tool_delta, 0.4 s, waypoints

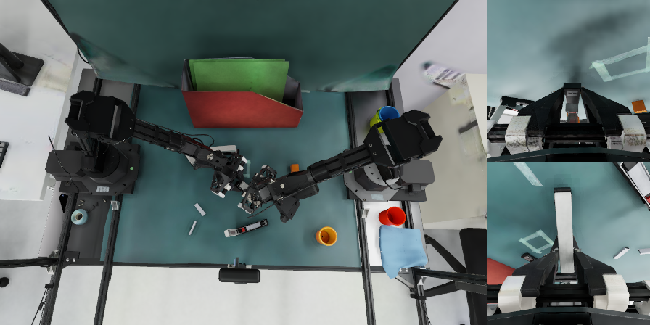R 29 894 191, -31 93 20, -53 1 -85, 20. L -1 952 213, 46 84 -28, 53 -1 85, 22. Camera 975, 1 95 30, 100 -1 0

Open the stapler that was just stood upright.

R548501462500486500480 L509496504502502500478
